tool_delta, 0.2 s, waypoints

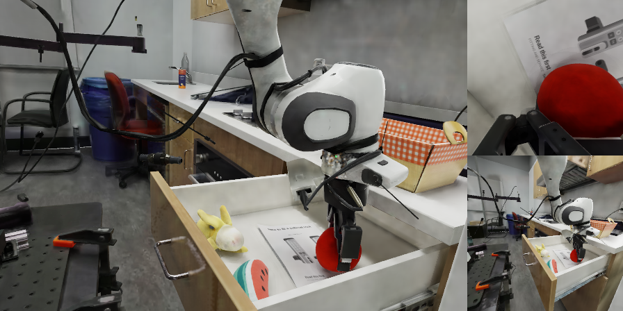R 218 334 511, 8 100 3, 9 -4 99, 69. Camera 207, 2 28 96, 100 -6 0

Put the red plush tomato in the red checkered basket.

R508499430499499504460
